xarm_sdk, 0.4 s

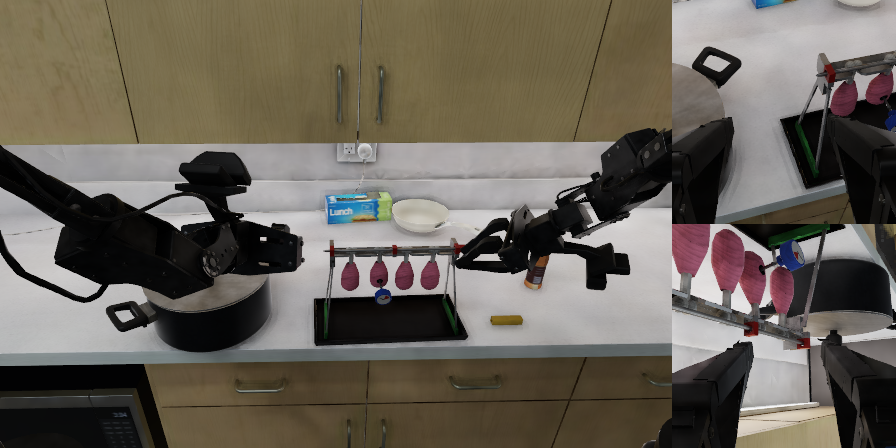R 377 -182 226, 36 66 -66, -88 48 0, 39. L 335 126 287, 91 -24 -34, -24 -97 2, 54. Camera -189 44 591, 88 -3 -47, -3 -100 0
right.set_servo_cartesian([376.5, -182.2, 226.0, 179.7, 48.4, -119.2])
right.set_gripper_position(501)
left.set_servo_cartesian([335.2, 125.6, 287.2, 176.7, -70.3, -11.0])
left.set_gripper_position(690)

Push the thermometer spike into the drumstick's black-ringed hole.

right.set_gripper_position(506)
left.set_servo_cartesian([327.8, 142.1, 285.8, 179.7, -69.3, -14.9])
left.set_gripper_position(692)
